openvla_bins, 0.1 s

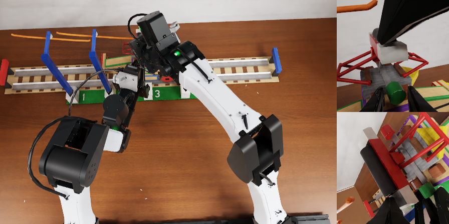R -85 -179 806, -46 -27 85, 48 73 49, 0. L -88 -144 853, 28 -92 29, 96 26 -11, 25. Camera 899, 0 -37 -93

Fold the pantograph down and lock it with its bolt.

128 128 128 128 128 128 0 128 126 127 129 129 128 67
